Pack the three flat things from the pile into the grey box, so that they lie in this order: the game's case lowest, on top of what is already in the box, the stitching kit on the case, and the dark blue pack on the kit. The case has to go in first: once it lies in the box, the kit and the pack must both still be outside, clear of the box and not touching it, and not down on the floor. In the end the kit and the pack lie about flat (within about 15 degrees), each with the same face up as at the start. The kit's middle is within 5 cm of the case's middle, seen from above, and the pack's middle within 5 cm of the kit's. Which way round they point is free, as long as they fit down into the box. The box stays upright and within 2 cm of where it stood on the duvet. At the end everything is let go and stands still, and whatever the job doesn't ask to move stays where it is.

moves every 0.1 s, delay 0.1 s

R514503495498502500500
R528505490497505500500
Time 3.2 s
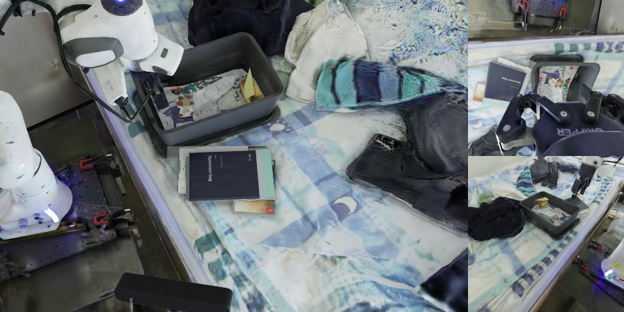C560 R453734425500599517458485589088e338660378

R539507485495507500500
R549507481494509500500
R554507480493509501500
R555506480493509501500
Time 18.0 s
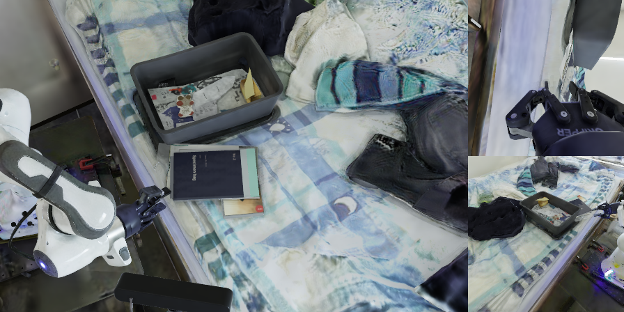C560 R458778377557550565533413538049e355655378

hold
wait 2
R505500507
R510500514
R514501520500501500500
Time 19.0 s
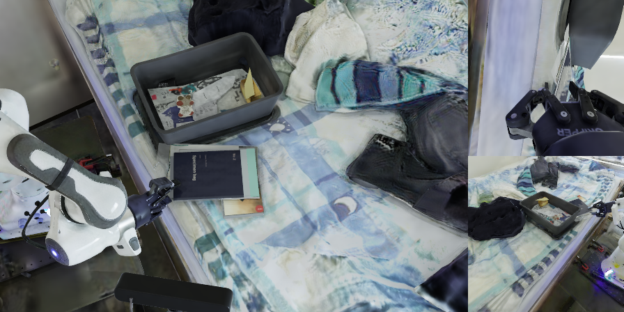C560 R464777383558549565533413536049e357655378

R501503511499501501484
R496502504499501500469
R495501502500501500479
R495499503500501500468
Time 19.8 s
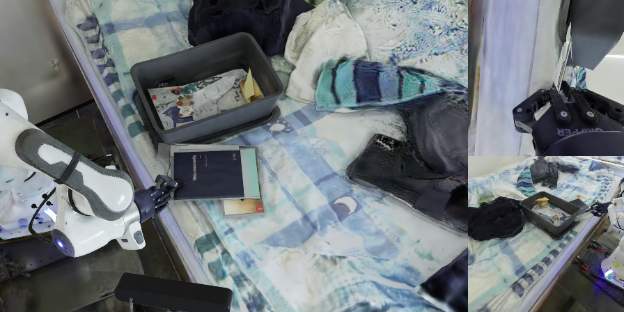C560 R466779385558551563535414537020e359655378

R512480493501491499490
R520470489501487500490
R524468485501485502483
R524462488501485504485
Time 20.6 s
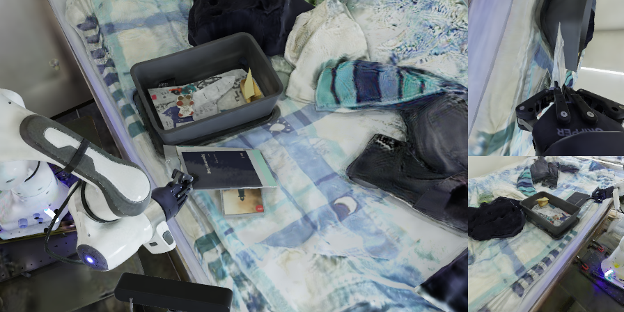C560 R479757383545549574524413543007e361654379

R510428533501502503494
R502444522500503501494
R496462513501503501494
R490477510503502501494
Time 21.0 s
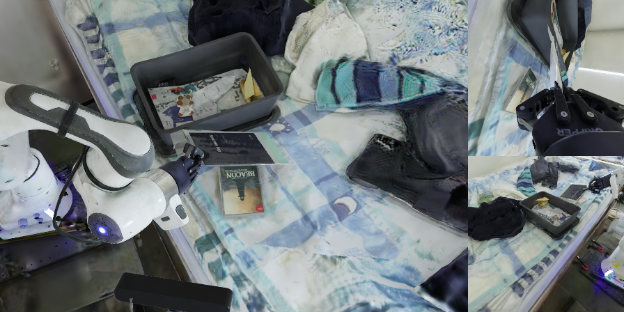C560 R484744389545551573525414545006e354655379

R489490506502501502495
R488497503
R489498502
R490497502
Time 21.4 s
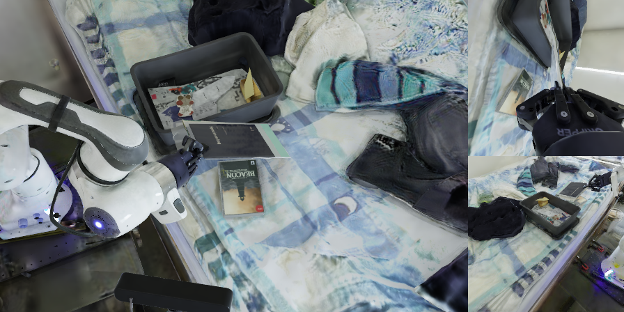C560 R483741391545550574526413543005e350656379

R493496501
R496497501
R498498500
hold
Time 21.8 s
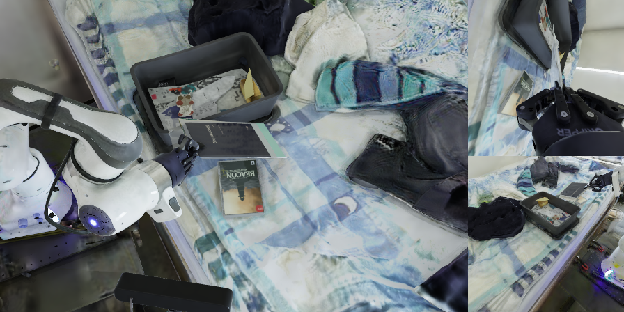C560 R481739391546550574527413542005e348656379

hold
R502502500
R502502500
R502502500
R502502500
R502502500
R502502500
R502502500
R502501500
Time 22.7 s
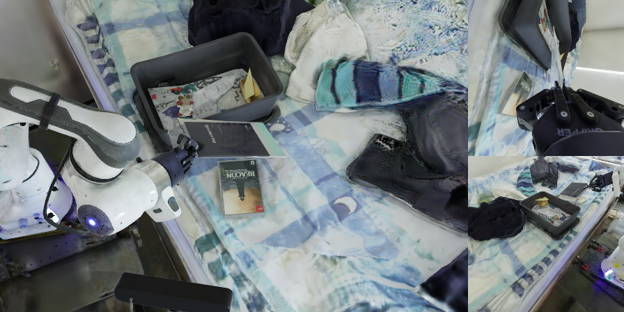C560 R481739391545550574527413542005e347656379

hold
R502499499
R502499499
R502498499
R502498499
R506497487500508500496
R509496476500516500496
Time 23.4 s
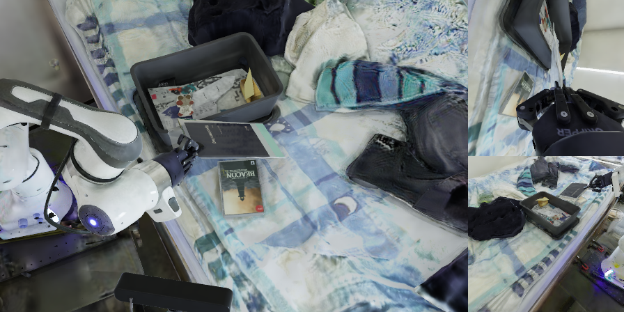C560 R481740391546550573527414543005e347656380

R511494466500523500496
R509493463500526500496
R506493463501527500496
R503493464501528500496
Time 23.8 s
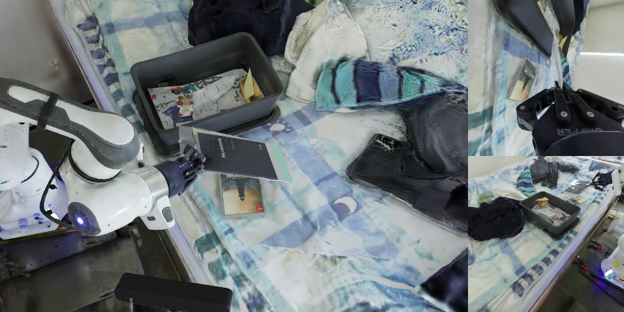C560 R487739380560552560537415537005e346657381

R502494464501528500496
R501495464501528500496
R501496464501528499496
R501498464501528499496
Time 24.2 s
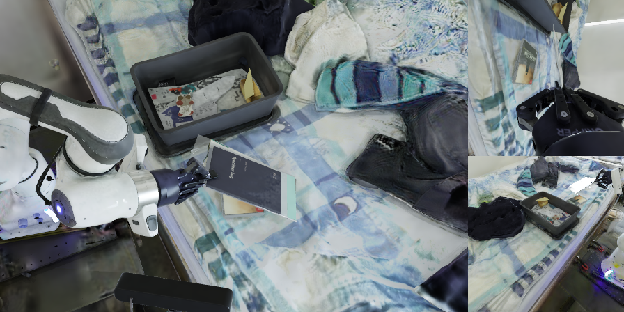C560 R490737369573552544545415528005e343657383

R501500465501528500496
R501501466501528501496
R501502466501528501496
R503504467501528501496
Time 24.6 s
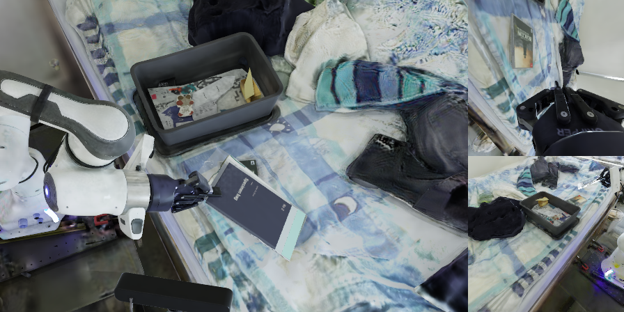C560 R492736358583552522550414514005e344657384

R506506465500527501496
R508507462499526502496
R509509462498526503496
R509510461497527504496
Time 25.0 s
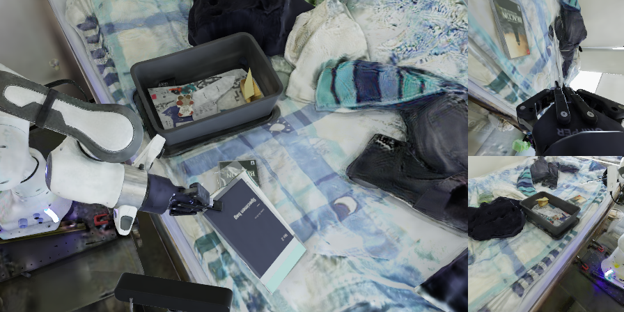C560 R494736349586550498550414495005e351655387

R504518462497525504496
R500526462497523504496
R491538471497516504496
R484544480497510504496
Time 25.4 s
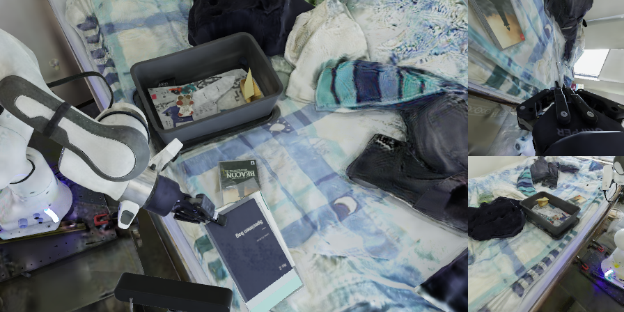C560 R495742341583552478549415484005e362653395

R480546489498504502496
R481534494
R477540498e507501511
R473549501499501503496e511501510
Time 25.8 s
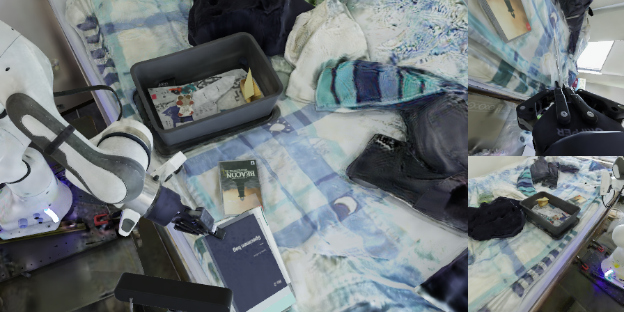C560 R494748339583550475548414484005e368653398

R471559502499502504496
R471554502500502505496
R473557500501502507514
R475558499501502508506
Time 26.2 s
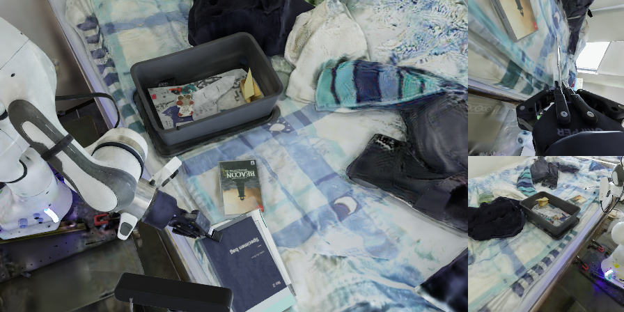C560 R491755340585547475545412486007e370653400

R477559499502502508505
R485545498500501505500
R487536497500501504504
R485535498500502505505
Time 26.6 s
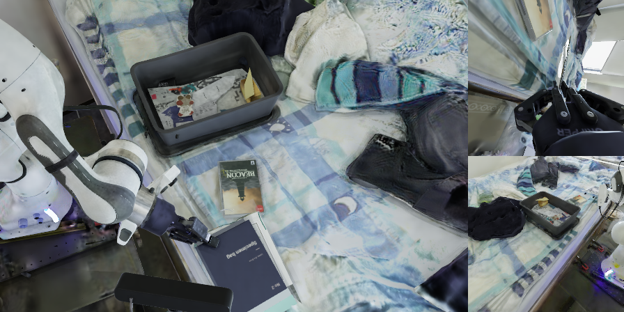C560 R490765340583549475547413485014e374653397

R484535499501502505500
R488528498500501504500
R491520497e511501499
R492515496e508501501
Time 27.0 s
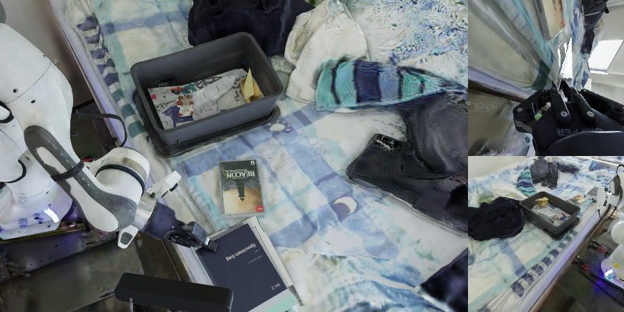C560 R488773341581552475550415483019e378653395

R491511496498501501510
R490510497499501501510
R488508498499501501523
R487507499499501501516
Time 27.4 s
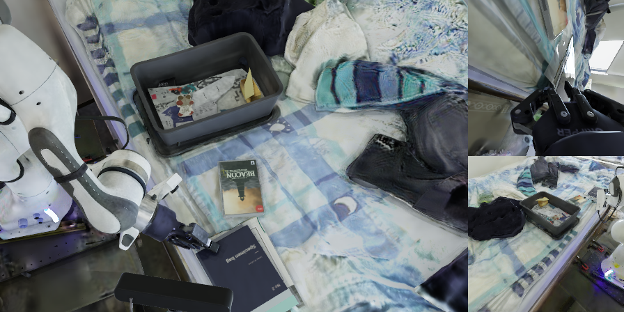C560 R488774340581553475550415483030e380654395

R487505499499501501514
R488505499499501501505
R488504498
R488504498
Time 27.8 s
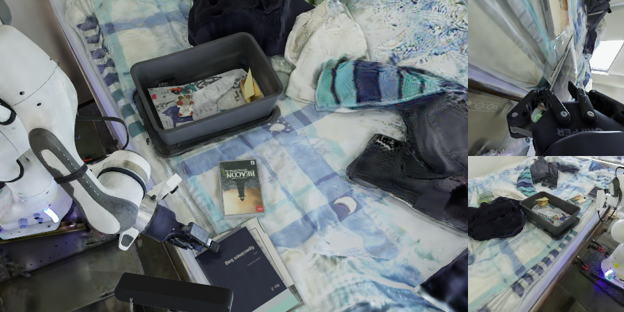C560 R488775340581553475550415483044e380654395

R488504498
R490503499
R493500500
R496498500
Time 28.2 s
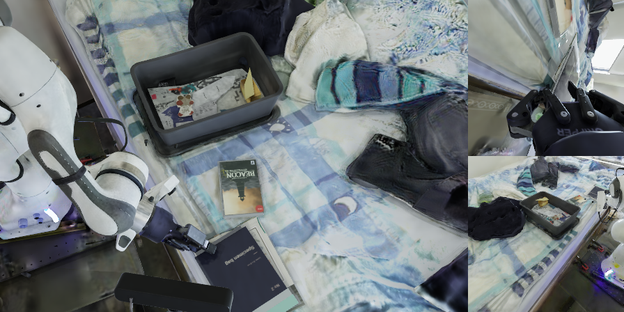C560 R486777340580554475551416483044e380654395

R498496500
R500496500
R500497500
hold
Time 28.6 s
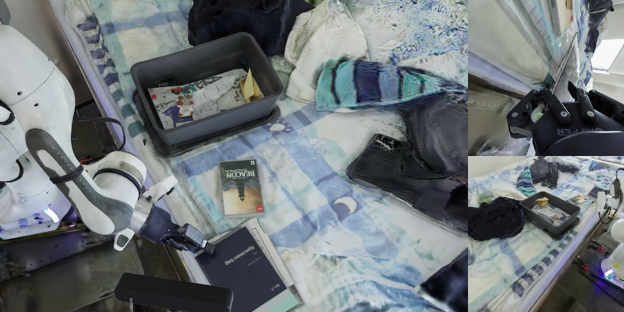C560 R485776340581553474551415483044e379653396

hold
hold
R488501505
R475501509
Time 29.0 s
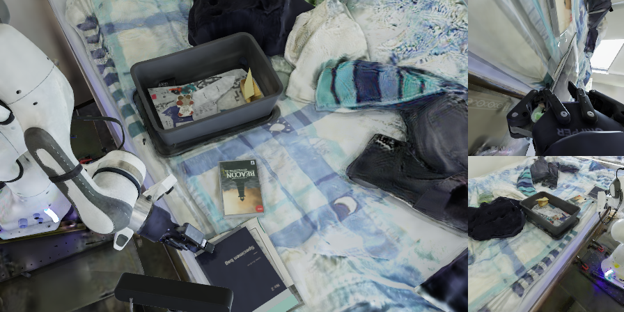C560 R485776340581553474551415484044e378653397

R466492512500498501500
R463481513500496502500
R475458512502492504500
R486440512504489507500
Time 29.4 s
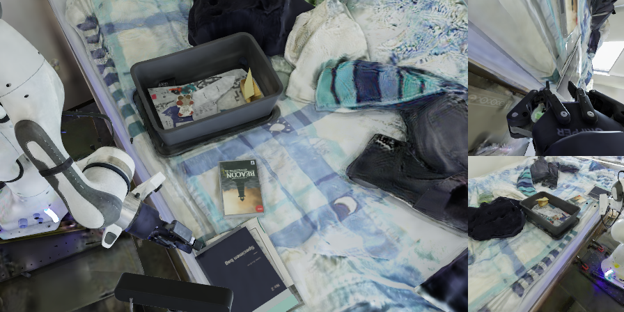C560 R477776342580555476553416486044e372653401

R500438516503485510500
R510444518501483511500
R516459521499481513505
R519473522499480514505
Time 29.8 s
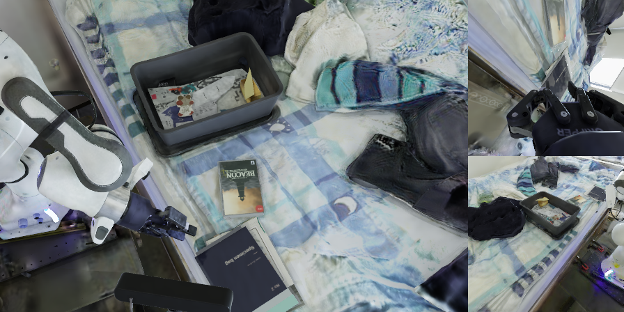C560 R476760346578562490562422495045e357654404

R521484523498479515505
R522490524497478516500
R524492527498476516500
R525492525498477515500
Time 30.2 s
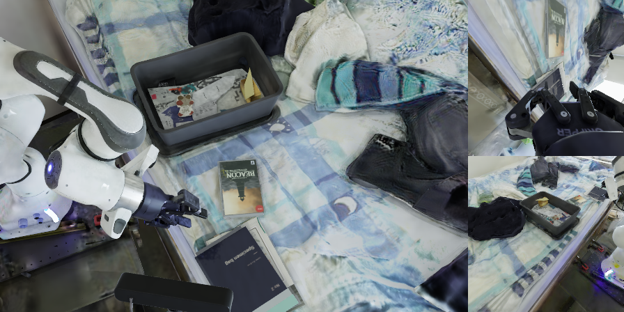C560 R482755355568573506572432516051e352654403

R527490520498479514505
R529491516497480514505
R532495515497480515505
R534498514497479515500
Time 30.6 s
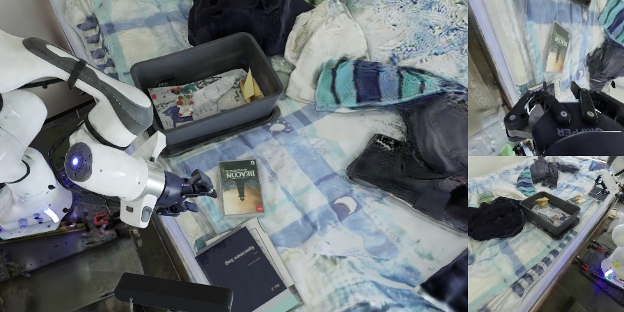C560 R486751363555581518573442536056e356654404

R536502512497479516500
R537504511497479516500
R538506509496479515500
R538507509495479514500
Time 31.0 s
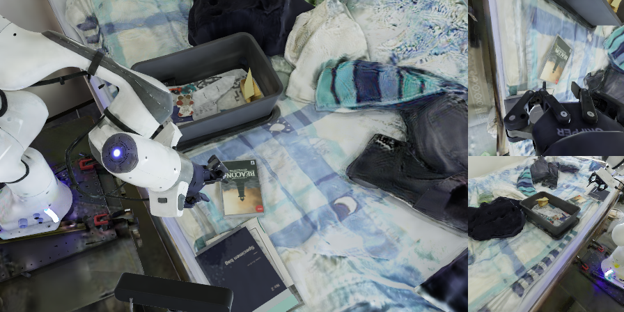C560 R492751370539589525569454556057e365653401

R538509508492479512500
R538511507490478510500
R538513507488477508500
R538515508488477507500
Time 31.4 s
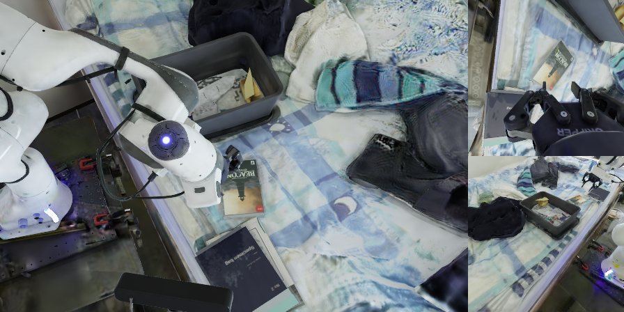C560 R500754375525594524559466573057e376653397

R538517508487476507500
R538518509487476507500
R539520508487476507500
R540521508488476507500
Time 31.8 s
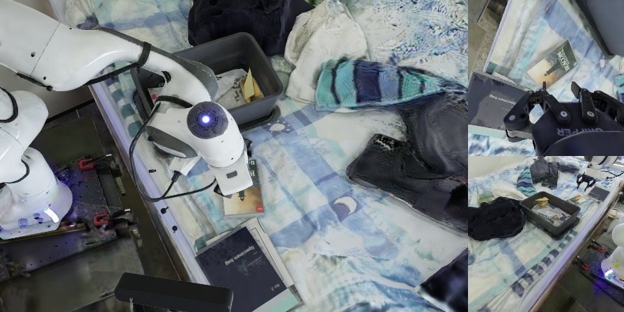C560 R506757379516597517544478587057e384654395

R540523508488476507500
R540524507487476507500
R533518504491482505500
R532517503491484505500
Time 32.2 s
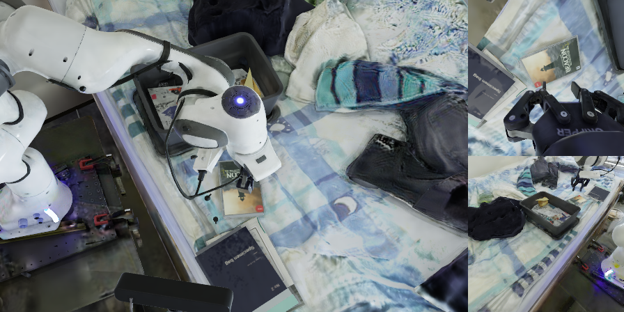C560 R513763383507599507523491597057e394657392

R529515502492485504500
R528514501491485504500
R524511501494489503500
R523510501494490503500
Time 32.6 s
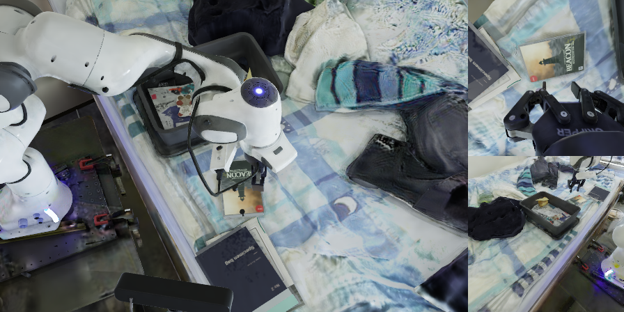C560 R517767385504600501509499600057e401660391

R522509500495491503500
R521509499494491503500
R521510500494492502500
R520510500494492502500
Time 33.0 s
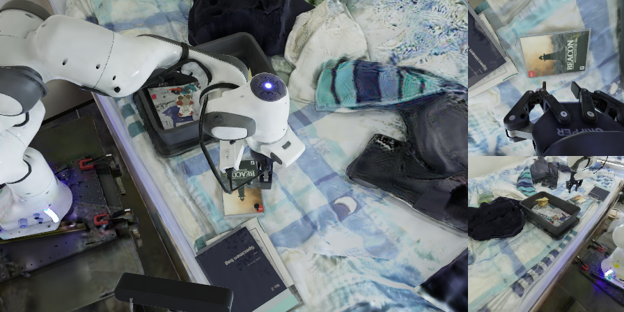C560 R520769386502600496500504600057e405662391

R520510501495492502500
R519509500495493502500
R517507499496495502500
R515506498497497502500
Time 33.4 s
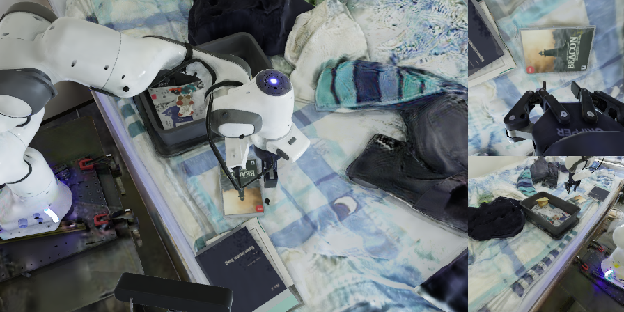C560 R522770387501600493494507600057e407663391

R513505497498498501500
R513504496
R512504496
R512504496
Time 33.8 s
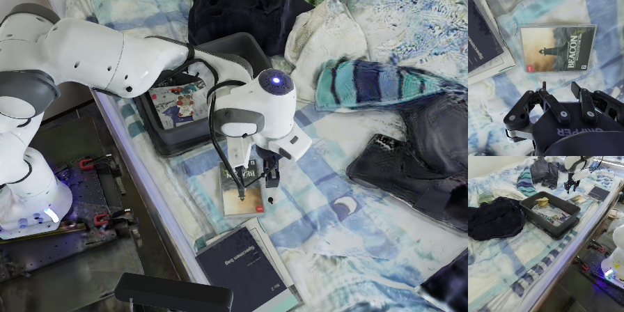C560 R523770387500600493493507600057e409664391

R511504497
R508503498
R505502499
hold
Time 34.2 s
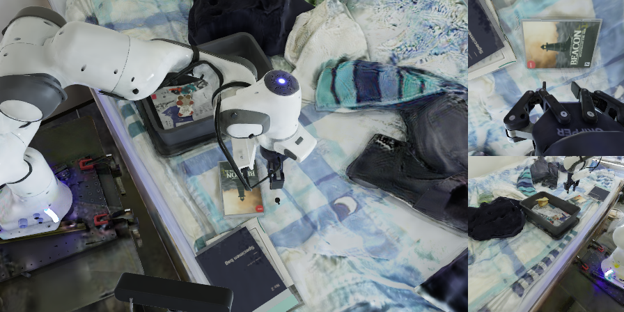C560 R526772386500600492492508599057e411665390

hold
R498498500
R498498500
R497498500
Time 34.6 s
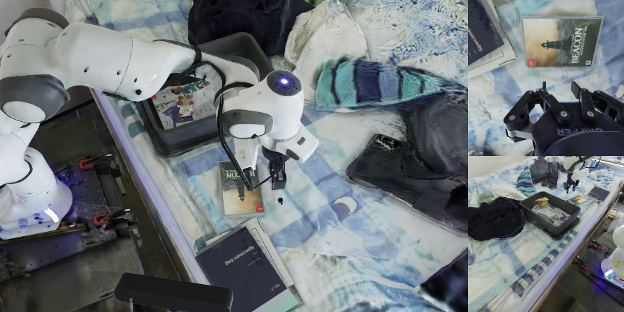C560 R526772386500600492492508599057e412666390

R497498500
R497498500
R497498500
R497498500
R497499500
R497499500
R497500500
R497500500
R497501500
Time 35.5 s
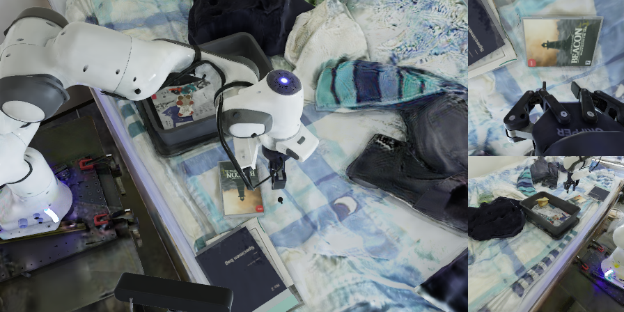C560 R526771386500600492492508599057e411666390

R498501500
hold
hold
hold
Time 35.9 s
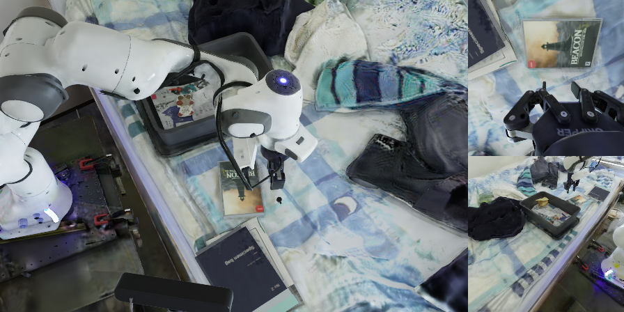C560 R525771386500600492492508599057e411665390

hold
hold
R503497486500496500513
R505494472501492500513
R507490459501488500510
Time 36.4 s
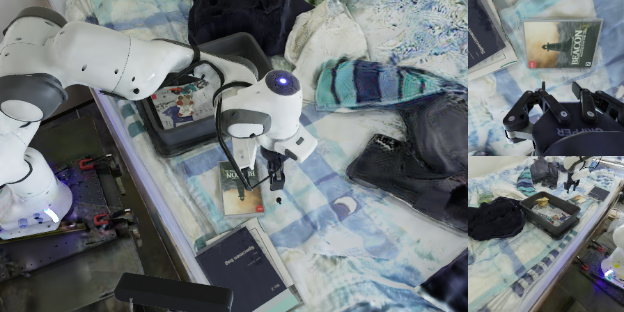C560 R525771384500600491491509599069e411665390

R510489452502486500511
R513489450503484500509
R514491453503484500507
R516495455504485501500
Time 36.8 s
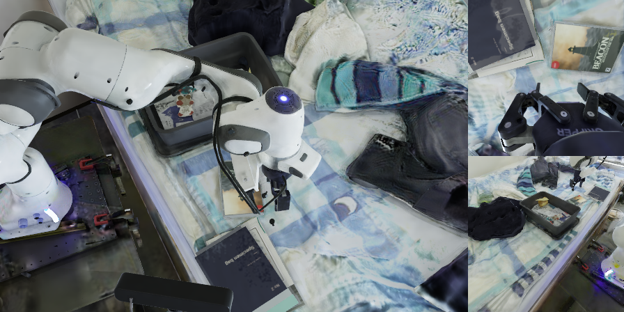C560 R526768370501600490481510598080e410665387

R518500456504487502500
R520504456504488502500
R522508455505489502500
R523511455505489501500
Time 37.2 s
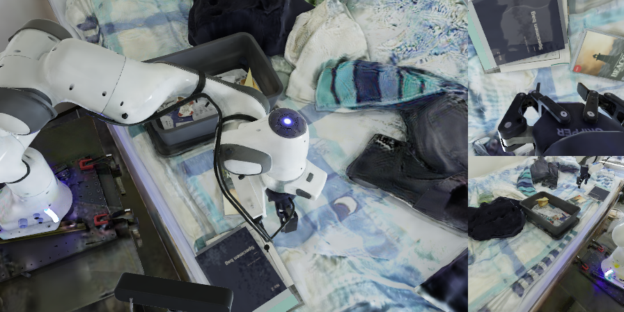C560 R527766356502600490470510595080e412667383

R524512454505490501500
R523519457505490501500
R523526460505491501500
R520525471504493501500
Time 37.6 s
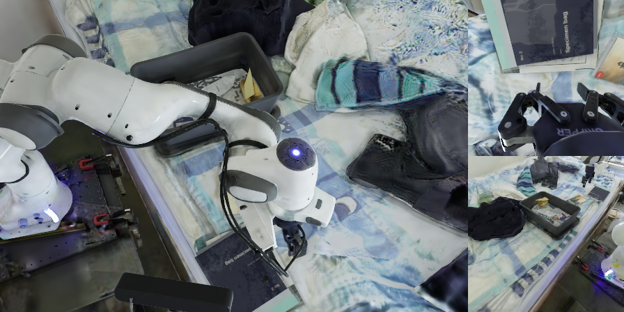C560 R531769341501600492462508592080e417671377

R517530483504494501500
R514530492504496500500
R513527497503496499500
R508519496503497498500
